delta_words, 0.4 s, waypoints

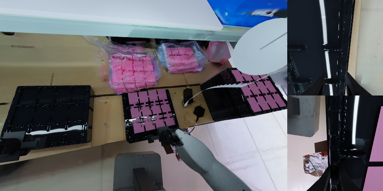R 245 684 -3, -1 100 -2, -17 2 98, 12. L -402 598 -37, 0 100 1, 10 1 -99, 33. Base. Camera 739, 18 91 37, 98 -19 0

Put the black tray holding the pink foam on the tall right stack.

R right 1 up 30 near 1 tipaway 1 close 12 L tipaway 0 open 1 B500500500
